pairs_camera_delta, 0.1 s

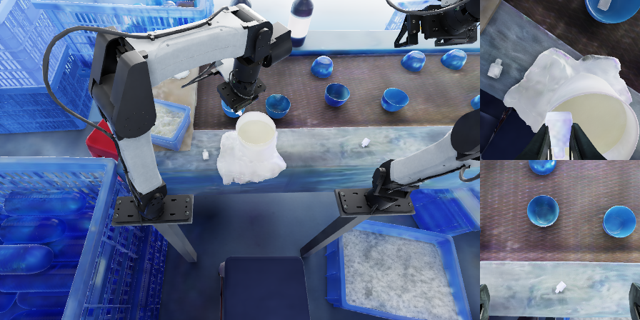R 422 -279 594, -6 1 100, 100 -4 6, 98. L -7 -141 671, -13 33 93, 80 -51 30, 16. Camera 688, 3 -50 -87

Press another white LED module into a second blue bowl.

R: position x=+0 y=+0 z=+0 grip=+1 | L: position x=+51 y=+29 z=+17 rotation rx=-1.1 ry=+1.7 rz=+5.0 grip=-5
